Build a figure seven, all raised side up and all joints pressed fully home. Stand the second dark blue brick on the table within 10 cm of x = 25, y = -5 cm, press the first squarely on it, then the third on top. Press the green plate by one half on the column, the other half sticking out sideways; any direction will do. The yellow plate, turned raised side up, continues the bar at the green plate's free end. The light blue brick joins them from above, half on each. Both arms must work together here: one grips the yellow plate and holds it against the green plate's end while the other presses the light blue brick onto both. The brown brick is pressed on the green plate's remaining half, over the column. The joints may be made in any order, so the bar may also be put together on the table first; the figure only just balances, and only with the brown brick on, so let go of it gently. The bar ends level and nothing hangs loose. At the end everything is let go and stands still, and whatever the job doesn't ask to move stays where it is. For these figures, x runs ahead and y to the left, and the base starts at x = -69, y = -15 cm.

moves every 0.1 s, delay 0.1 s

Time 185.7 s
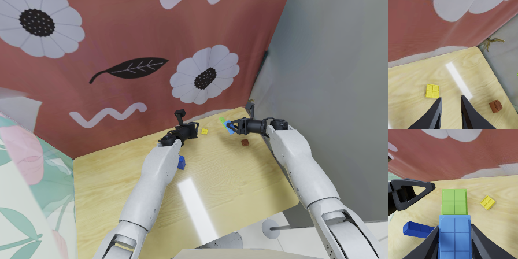C561 R536693365415541535553565554031e588643241 L499700369552547571580444480021e450649226 E500561

L487484482501500480500
L488484482502500480500
L488487482501500481500
L488490482501500481500
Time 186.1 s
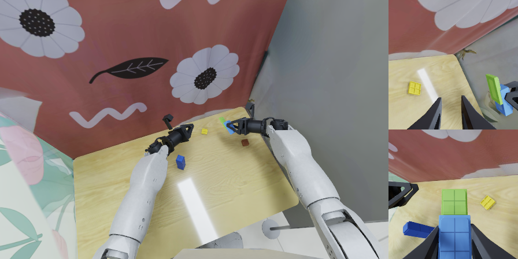C561 R536693365415541535553565554031e588643241 L493693363562530573561424479021e447649219 E500561

L488491483502500480500
R493498499500501502490e500500498 L487493483501500480500
R486496498499502504490e496501496 L487496483501500480500
R475495496497503506490 L488496483501500481500
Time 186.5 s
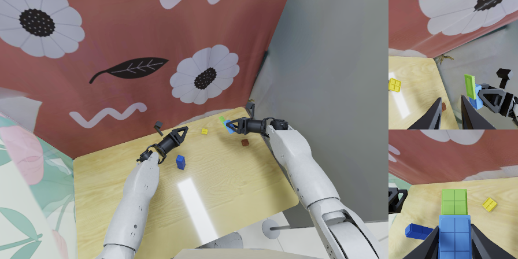C561 R535692365415538536552566553031e587643240 L487689357568509573538410477021e446650214 E500561

R465495493495504509490 L488497484501500482500
R467496493496503508490 L494496489501500487500
R466496492496502508490 L495497490500500489500e509500496
R466494494495504509490 L494494489501500486500
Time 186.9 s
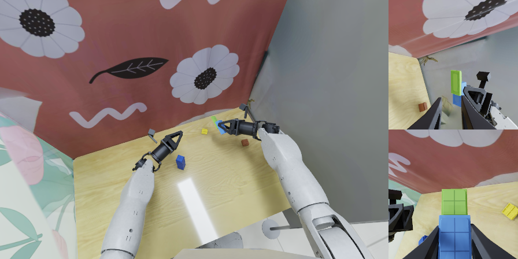C561 R524690363413531538547574548031e580645237 L482688351568495573518405477021e446650211 E500561

R468493495496505509490 L493494490502499485500
R462493493496504510490 L494498489501500487500
R458493492495503510490 L492497489501500487500
R461493492495503509490 L491495491501499488500
